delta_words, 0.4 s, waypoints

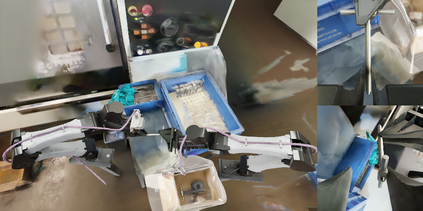R 34 734 244, -88 47 11, -47 -88 6, 53. L -49 739 252, 90 41 -12, -12 -1 -99, 9. Camera 1043, 1 88 48, 100 -2 0

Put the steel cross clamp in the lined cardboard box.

R left 7 up 17 cw 1 tipleft 2 open 1 L close 9
